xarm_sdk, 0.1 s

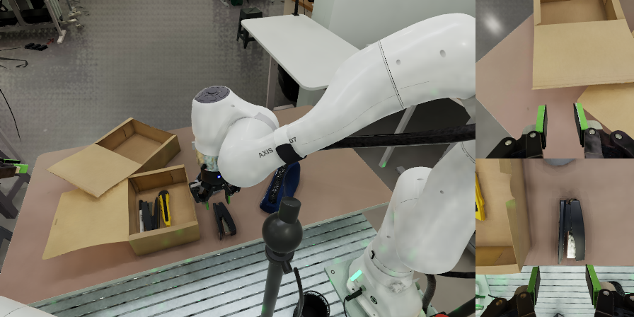R 247 5 123, 0 2 -100, 4 -100 -2, 52. L 462 505 208, 49 -51 -70, -72 -69 0, 31. Camera -216 87 741, 69 -21 -69, -29 -96 0
right.set_servo_cartesian([246.6, 5.0, 123.0, -179.0, -0.2, 2.3])
right.set_gripper_position(533)
left.set_servo_cartesian([461.9, 505.1, 208.0, 179.9, -45.2, -46.0])
left.set_gripper_position(312)

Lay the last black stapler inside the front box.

right.set_servo_cartesian([241.4, -7.6, 109.4, -180.1, -0.2, 2.3])
right.set_gripper_position(534)
left.set_servo_cartesian([461.9, 505.0, 208.1, 179.9, -45.1, -46.0])
left.set_gripper_position(305)
